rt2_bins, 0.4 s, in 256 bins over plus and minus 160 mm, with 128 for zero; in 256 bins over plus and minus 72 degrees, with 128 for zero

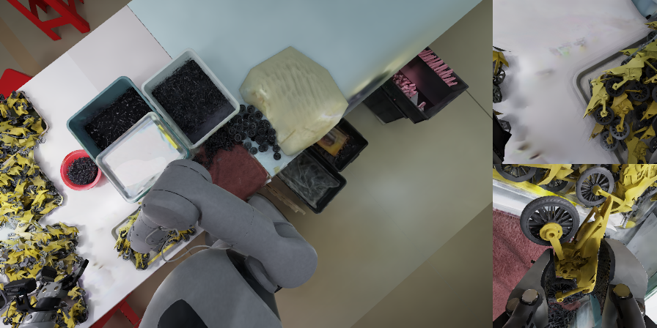R 299 71 112, 17 5 -98, 88 44 17, 33. L 376 416 237, 66 -38 -64, -50 -87 0, 120. Camera 206 -293 930, 4 -3 -100, -64 -77 0

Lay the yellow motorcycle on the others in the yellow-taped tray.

0 137 164 131 129 127 139 255 128 128 128 128 128 128 1
